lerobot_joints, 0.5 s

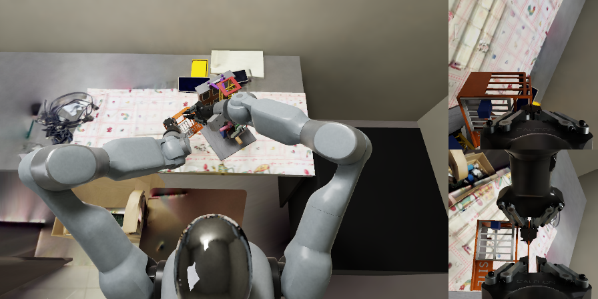R joints 63 71 -104 86 45 14 -14, 598 127 278, 33 74 -59, 52 38 77, 13. L joints -81 -69 123 -117 72 -26 37, 596 173 248, 79 12 -60, 52 39 76, 3. Camera -1 -19 1221, 43 -1 -90, -2 -100 0
{"right_j1.pos": 63.1, "right_j2.pos": 70.6, "right_j3.pos": -104.2, "right_j4.pos": 86.2, "right_j5.pos": 44.6, "right_j6.pos": 14.1, "right_j7.pos": -14.0, "right_grip.pos": 13, "left_j1.pos": -81.0, "left_j2.pos": -69.5, "left_j3.pos": 123.2, "left_j4.pos": -116.7, "left_j5.pos": 71.8, "left_j6.pos": -25.7, "left_j7.pos": 37.0, "left_grip.pos": 3}

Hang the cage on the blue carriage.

{"right_j1.pos": 61.2, "right_j2.pos": 72.4, "right_j3.pos": -104.0, "right_j4.pos": 84.6, "right_j5.pos": 44.3, "right_j6.pos": 13.7, "right_j7.pos": -13.1, "right_grip.pos": 13, "left_j1.pos": -81.2, "left_j2.pos": -69.5, "left_j3.pos": 123.2, "left_j4.pos": -116.6, "left_j5.pos": 71.7, "left_j6.pos": -25.8, "left_j7.pos": 37.1, "left_grip.pos": 0}
